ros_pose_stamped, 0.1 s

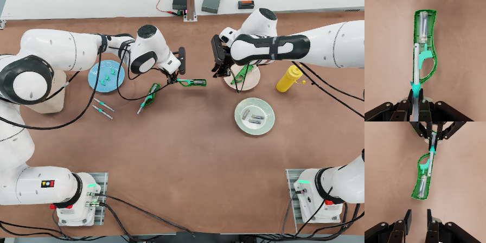R 506 -102 154, -7 40 -91, 99 12 -2, 29. L 512 90 88, 0 -24 -97, -100 2 0, 12. Camera -40 44 1050, 33 1 -95, -2 -100 -2
right_pose: {position: {x: 0.5056, y: -0.1021, z: 0.1535}, orientation: {x: -0.650, y: -0.731, z: -0.131, w: 0.164}}
right_gripper: {position: 0.0294}
left_pose: {position: {x: 0.5122, y: 0.0903, z: 0.0882}, orientation: {x: 0.695, y: -0.709, z: 0.085, w: 0.085}}
left_gripper: {position: 0.0116}

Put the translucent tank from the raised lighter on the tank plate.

right_pose: {position: {x: 0.4989, y: -0.0838, z: 0.1480}, orientation: {x: -0.683, y: -0.703, z: -0.136, w: 0.143}}
right_gripper: {position: 0.0298}
left_pose: {position: {x: 0.5101, y: 0.0899, z: 0.0863}, orientation: {x: 0.696, y: -0.708, z: 0.085, w: 0.088}}
left_gripper: {position: 0.0000}
